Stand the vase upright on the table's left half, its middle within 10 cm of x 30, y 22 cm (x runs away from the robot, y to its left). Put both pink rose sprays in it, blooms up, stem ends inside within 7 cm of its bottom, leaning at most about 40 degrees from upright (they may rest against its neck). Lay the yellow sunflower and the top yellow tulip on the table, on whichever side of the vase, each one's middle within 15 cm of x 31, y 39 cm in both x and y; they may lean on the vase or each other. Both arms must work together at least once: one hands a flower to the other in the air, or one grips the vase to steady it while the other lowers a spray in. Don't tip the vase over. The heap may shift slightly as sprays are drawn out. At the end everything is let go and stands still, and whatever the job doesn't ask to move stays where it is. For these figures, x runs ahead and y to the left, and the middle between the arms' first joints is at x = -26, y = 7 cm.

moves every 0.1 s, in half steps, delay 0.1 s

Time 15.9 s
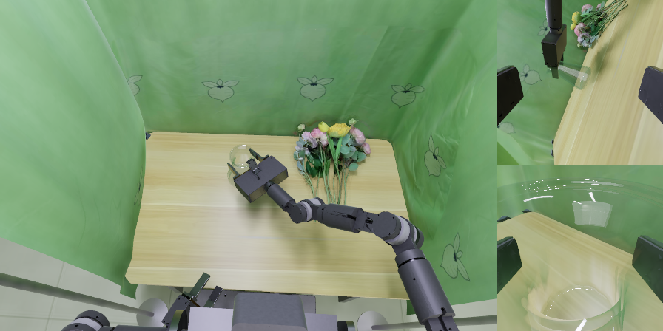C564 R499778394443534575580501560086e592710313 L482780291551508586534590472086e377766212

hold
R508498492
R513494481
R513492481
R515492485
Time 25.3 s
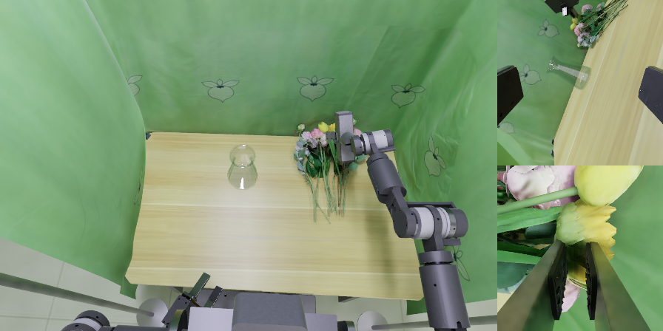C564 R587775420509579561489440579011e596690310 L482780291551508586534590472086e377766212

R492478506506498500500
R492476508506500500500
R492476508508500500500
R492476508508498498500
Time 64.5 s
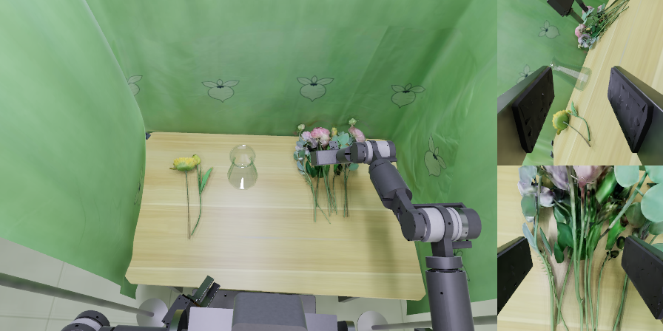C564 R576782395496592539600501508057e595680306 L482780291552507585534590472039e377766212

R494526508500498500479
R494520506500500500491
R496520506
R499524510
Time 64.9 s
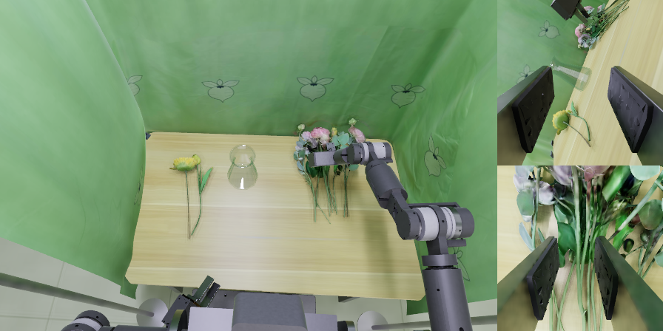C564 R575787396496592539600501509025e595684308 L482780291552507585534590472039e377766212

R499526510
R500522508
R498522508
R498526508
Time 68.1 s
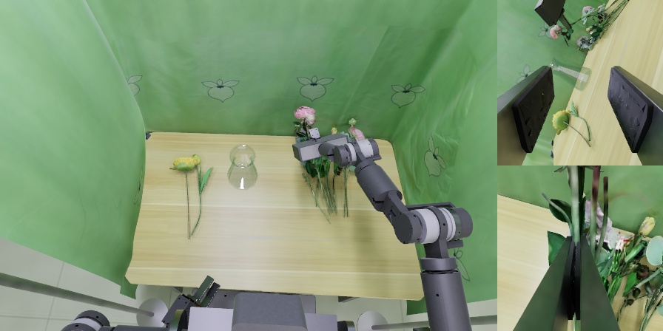C564 R556767407488578562596493528000e590676304 L482780291552507585534590472039e377766212

R322348499554452503500e478452467
R306338470554448507500e478456465
R303338438551448509500e480458463
R311348412547450512500e482464465
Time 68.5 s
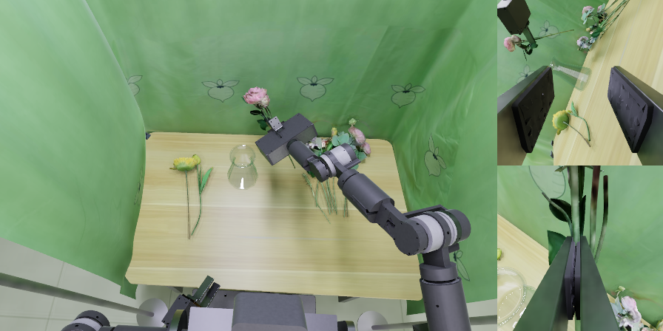C564 R516733404459547578580478555000e586667296 L482780291552507585534590472039e377766212

R332366394541452512500e480468467
R364390393534456508500e484474471
R401420409526468509500e491482478
R443456443514482505500e493490488
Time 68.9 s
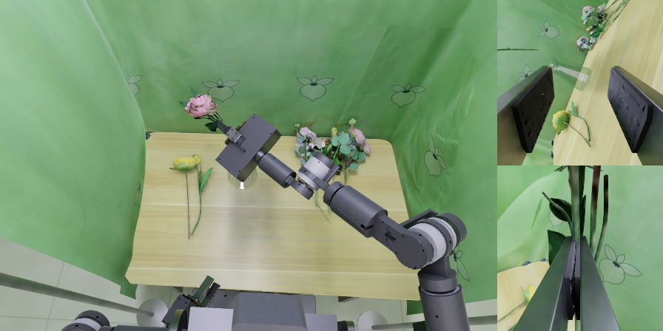C564 R482706383431521569561465571000e582660290 L482780291552507585534590472039e377766212

R481484481504494502500e498496496
R498496498
hold
hold
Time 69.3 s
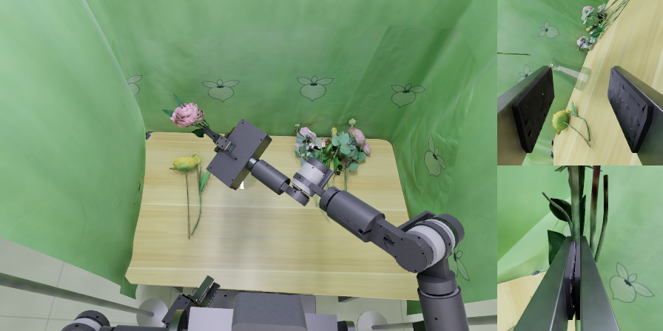C564 R477703377427517566557463573000e581660290 L482780291552507585534590472039e377766212

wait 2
R502512508498500502500e501508510
R509546526496502506500e497532528
R518590545497506510500e490560547
R529624555497508514500e485588557
R537646550499510516500e483606557
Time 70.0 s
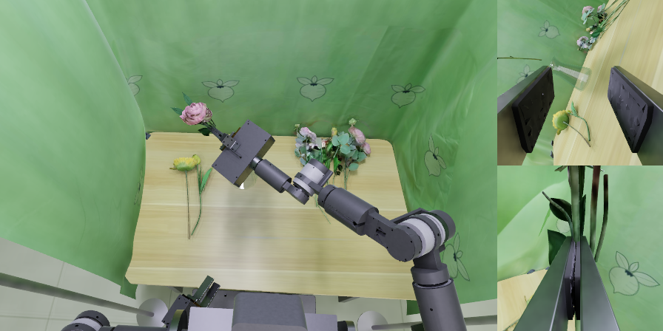C564 R481716385428514568562468572000e581669296 L482780291552507585534590472039e377766212

R544656538501514514500e482618549
R545652520503514512500e484618535
R540632502505512510500e485608521
R532602490504508506500e489584511
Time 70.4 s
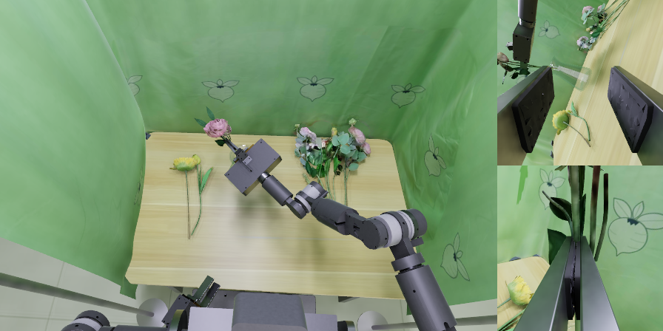C564 R490748392434506575571473565000e577692305 L482780291552507585534590472039e377766212

R520560491502504504500e494550504
R506522496e498518500
hold
hold
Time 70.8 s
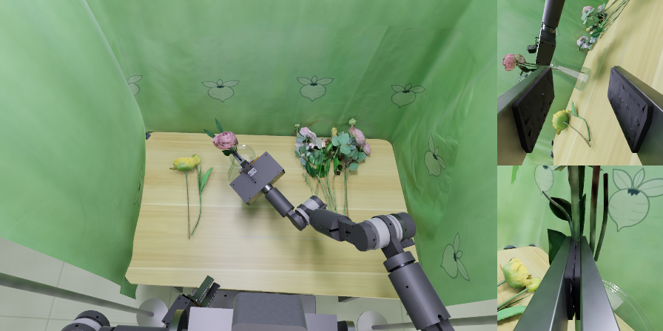C564 R493759390436503576573474563000e576703307 L482780291552507585534590472039e377766212

hold
hold
R500500500500500500536
R500500500500500500536
R500500500500500500516
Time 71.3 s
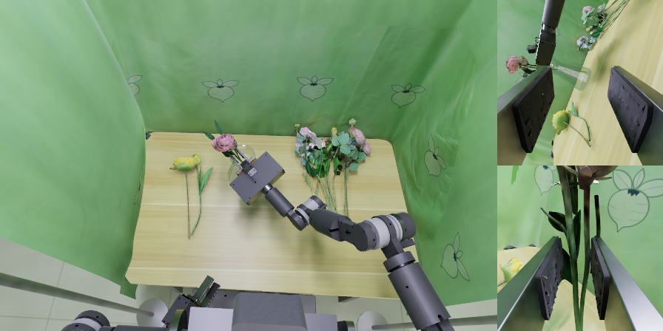C564 R493759390436503576573474563028e576703307 L482780291552507585534590472039e377766212

hold
hold
hold
R506498494500500500533
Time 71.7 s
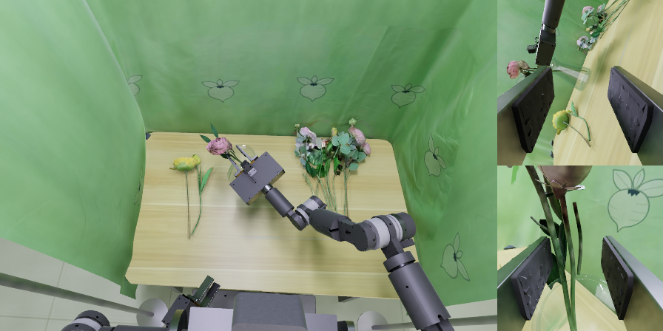C564 R493759390436503576573474563036e576702306 L482780291552507585534590472039e377766212

R509496490500500500533
R509496490500500500510
R509496490e533500516
R510496492e539504518
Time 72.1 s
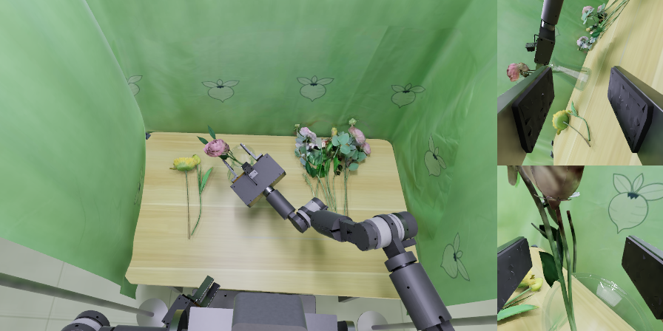C564 R494758388435503576573473563069e577701307 L482780291552507585534590472039e377766212

R510498493
R506498494
R509492490500500500491
R513486485500500500491e533492512
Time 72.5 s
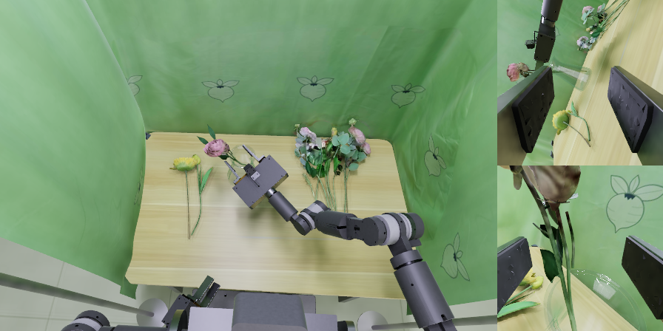C564 R496757386435503576573474563066e582701309 L482780291552507585534590472039e377766212

R515482485e539492514
R511486489
R504494496
hold
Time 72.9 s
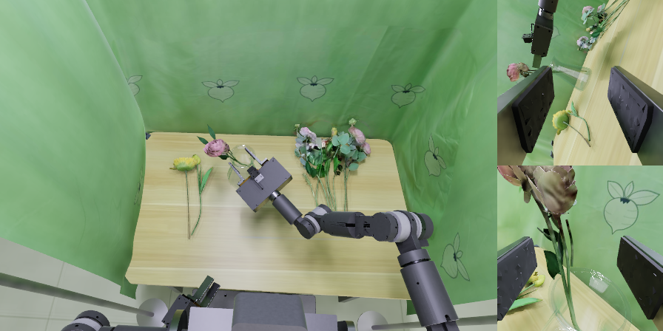C564 R498755383435503576573474563061e586698310 L482780291552507585534590472039e377766212

hold
hold
R504502504500502498500e498496498
R513502515496506494500e498484496
R527504527490512491500e498466492
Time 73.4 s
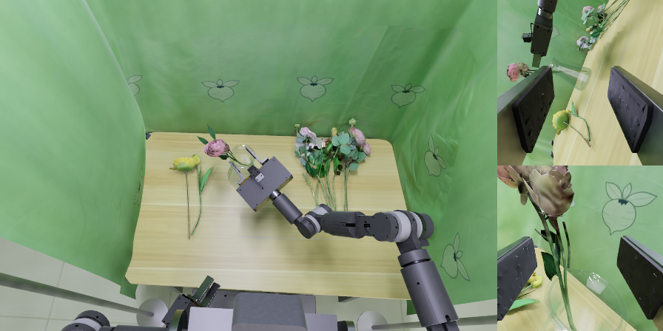C564 R499754384436504577574473562061e586697310 L482780291552507585534590472039e377766212

R542504534485516487500e495452486
R554502537481520485500e493442480
R566498537477524487500e491434474
R576496530475528487500e490432468
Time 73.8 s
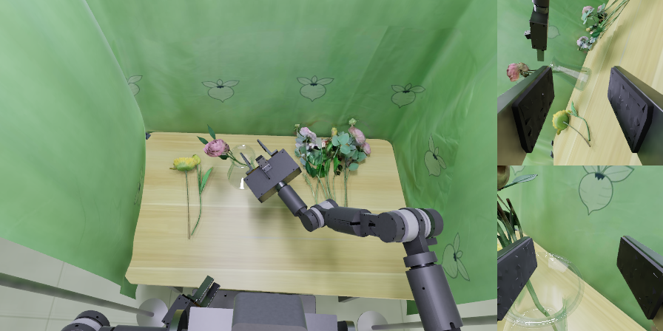C564 R510755392449520584579473555061e585686307 L482780291552507585534590472039e377766212

R581494522475528489500e490432464
R583490512474528493500e490432460
R580486502476528497500e490436456
R572482492478526501500e490444456
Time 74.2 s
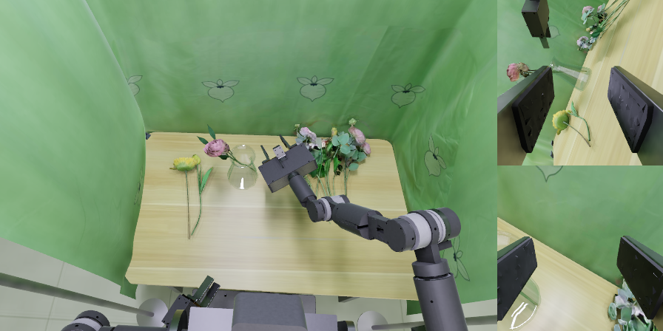C564 R528754396469540587588478542061e584672299 L482780291552507585534590472039e377766212

R562482489480522501500e494450458
R547482488484518503500e494462464
R533486486488514505500e495472472
R520492493494508502500e497484484
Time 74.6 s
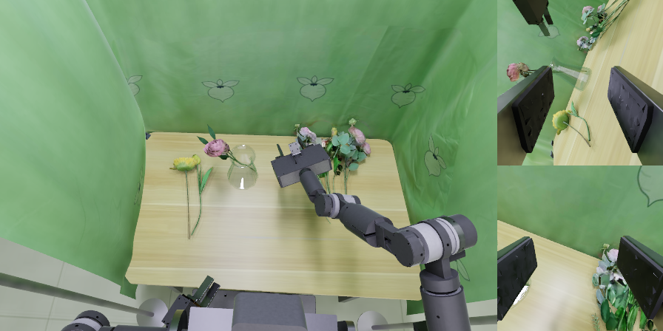C564 R540751393482551584594485530061e582662291 L482780291552507585534590472039e377766212

R506496498e498494494
hold
hold
hold
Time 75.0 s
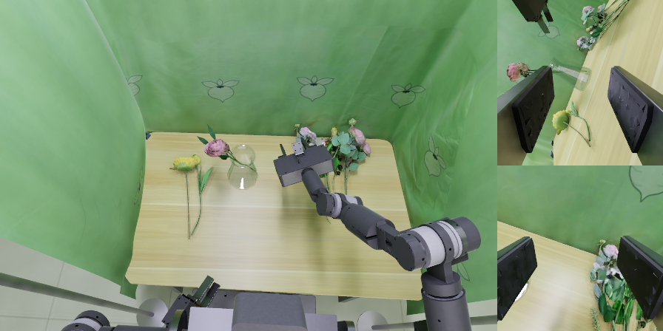C564 R541750392483552583595486528061e582661289 L482780291552507585534590472039e377766212

hold
R506506502498502500500e504500502
R524518503494506502500e504504506
R546534504488512503500e504506508
R568550505482520503500e503512512
R584562502478526505500e503516514
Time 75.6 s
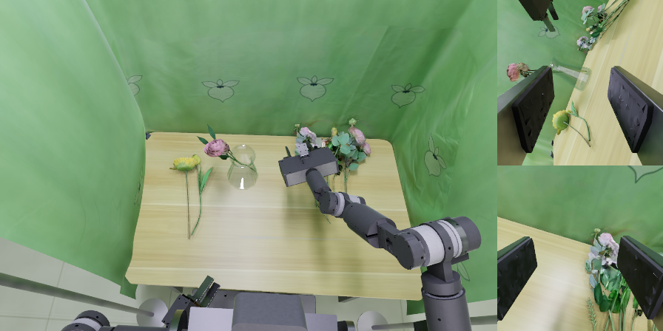C564 R548756392488558580597488523061e582662290 L482780291552507585534590472039e377766212

R594568499476528507500e505518516
R600572495477532511500e507520518
R602574491477534515500e507524520
R599570487477534517500e509524520
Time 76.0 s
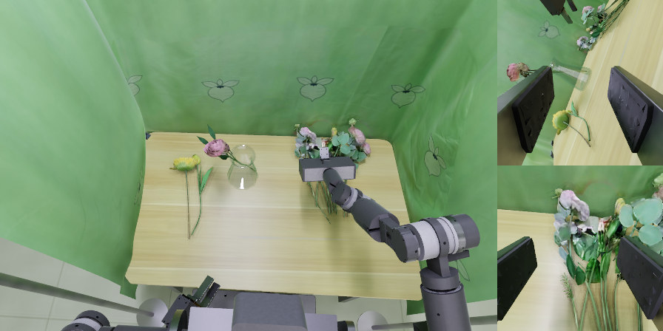C564 R569771392501571570600498501061e583666294 L482780291552507585534590472039e377766212

R593562487479534519500e509526520
R586556490481534523500e509528520
R578548494485534525500e505530520
R568536499491532526500e509528518
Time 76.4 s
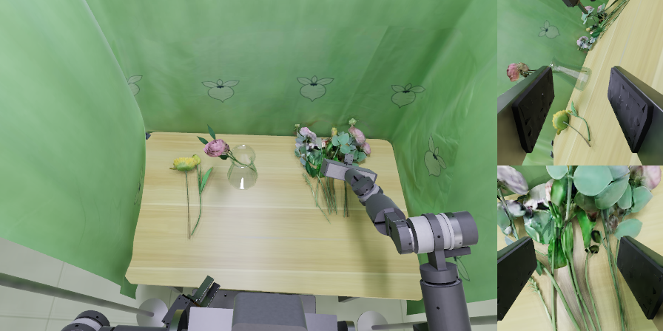C564 R589784390505582557596511475061e585672299 L482780291552507585534590472039e377766212

R560526505495528524500e511526517
R553516513499526524500e511526515
R547510516501520522500e509524514
R541502518505518520500e509522512
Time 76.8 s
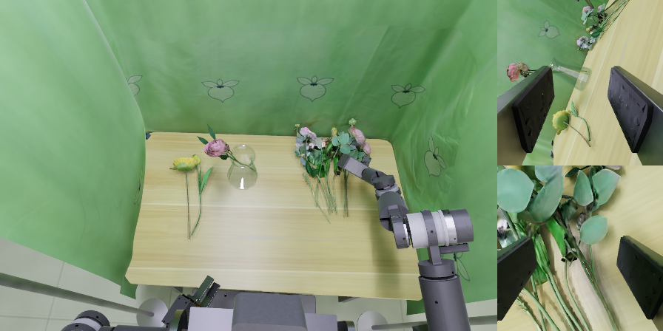C564 R601789391501584554585528456061e587677302 L482780291552507585534590472039e377766212

R533498518507516516500e507518510
R527496517505512514500e506514508
R519494513505508510500e506512506
R510496507502504504500e502506502
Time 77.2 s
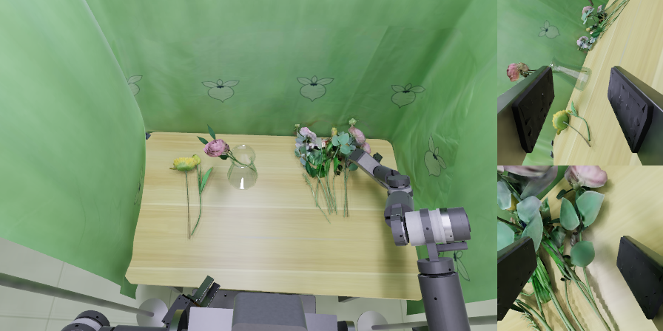C564 R608788395497582558577539449061e589681304 L482780291552507585534590472039e377766212

R504500504e500502502
hold
hold
hold
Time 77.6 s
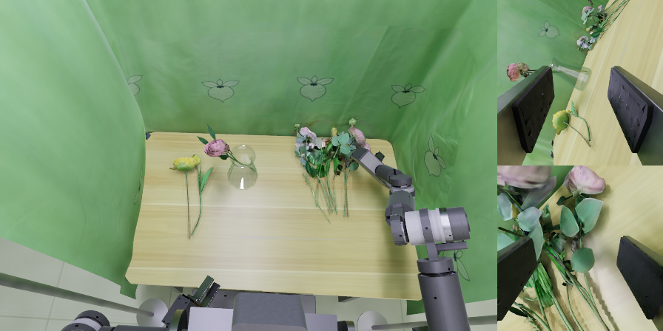C564 R609788396496581558575541448061e589682305 L482780291552507585534590472039e377766212

hold
R500504502502496498460
R500508504502494496460
R500514508502492496480
R501520512502490494492e519512511
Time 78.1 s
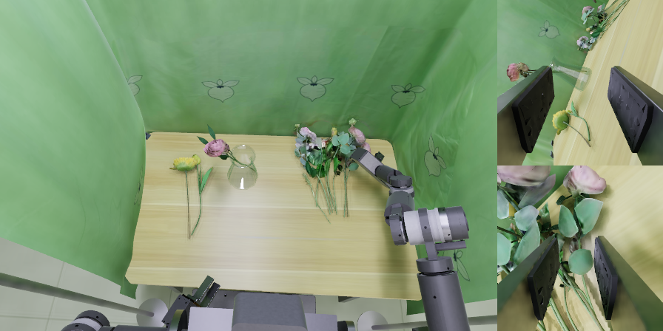C564 R609790397496581559578539451023e589683305 L482780291552507585534590472039e377766212

R501524512502492494500e521512511
R501524512502494496500
R501524512502496498500
R500514508
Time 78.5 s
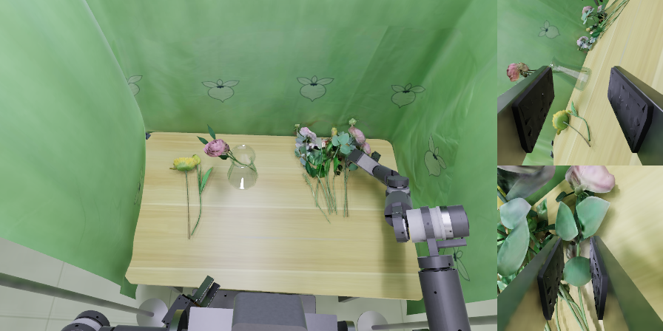C564 R609794399495580560582537457018e592687307 L482780291552507585534590472039e377766212

R501514510
R501520514
R501522514e522516509
R501522514e522516509
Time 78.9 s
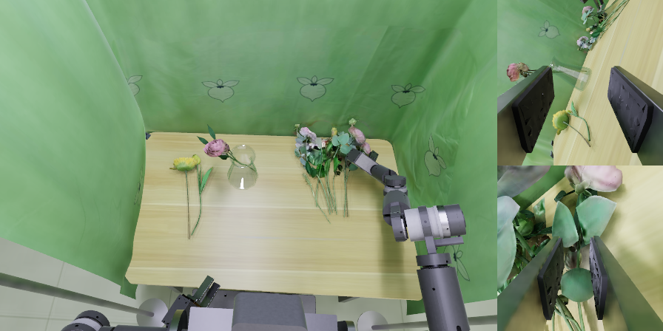C564 R609798402495580560583537458018e593691309 L482780291552507585534590472039e377766212

R499522514
R499520514
R501518512
R501518510
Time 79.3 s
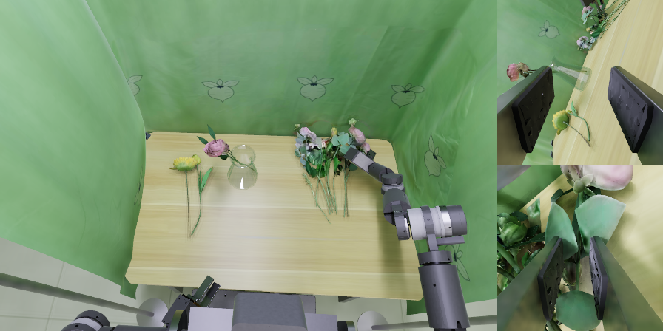C564 R608802405495580560582537458018e597696311 L482780291552507585534590472039e377766212

R501516510
R501514510
R500510506
R500504500500500500482
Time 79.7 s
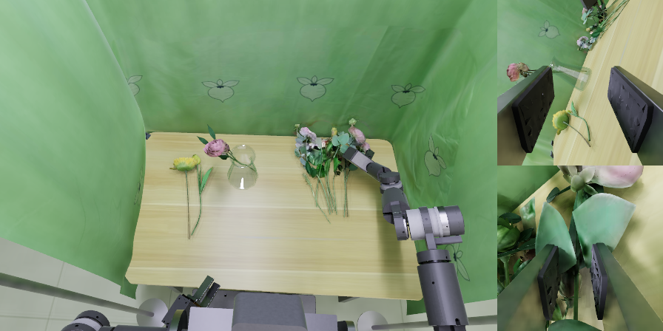C564 R608805407495580560582537458018e598700312 L482780291552507585534590472039e377766212

R500500500500500500482
hold
hold
hold
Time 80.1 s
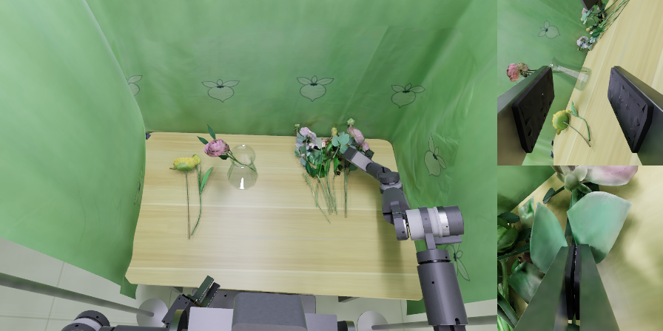C564 R608806408495580560583537458000e598700312 L482780291552507585534590472039e377766212

R506500498
R510500495
R510500495
R510500495
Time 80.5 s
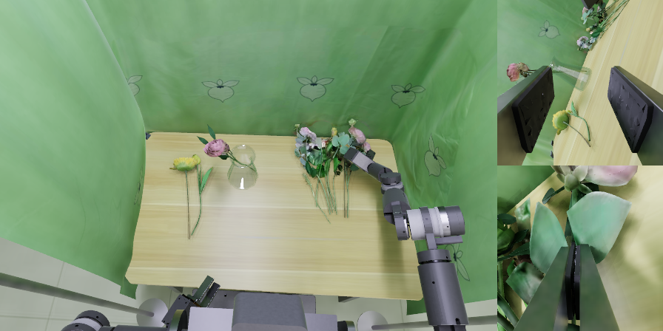C564 R610806407495580560583537458000e598700312 L482780291552507585534590472039e377766212

R510500495
R508500496
R506498498
R506498500
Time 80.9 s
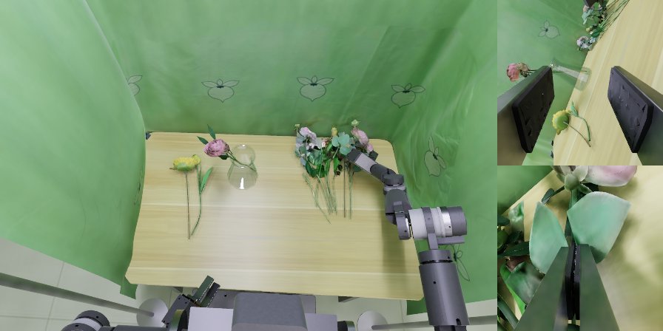C564 R612806406496580560583537458000e599699312 L482780291552507585534590472039e377766212

R506500498
R506500498
R504500498
R504500498
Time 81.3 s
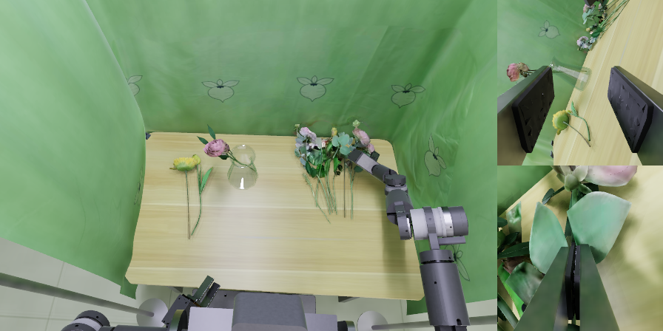C564 R613806406496580560583537458000e600699312 L482780291552507585534590472039e377766212

R504498500
R504500498
R504500498
R504500500
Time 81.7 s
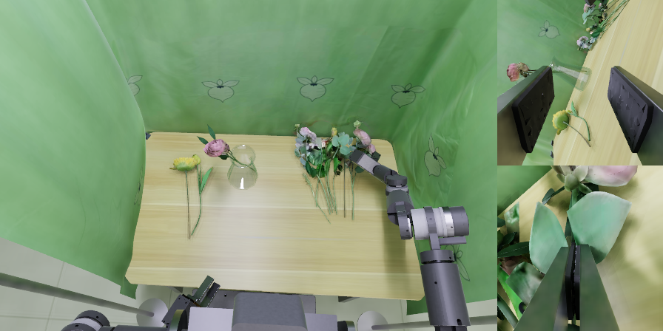C564 R614806405496580560583537458000e600699312 L482780291552507585534590472039e377766212

R504500498
R504500498
R504498500
R504500498
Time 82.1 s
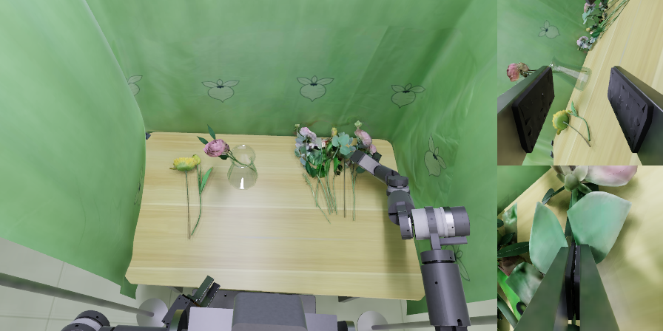C564 R615806405495580560583537458000e600698312 L482780291552507585534590472039e377766212

R504500498
hold
hold
hold
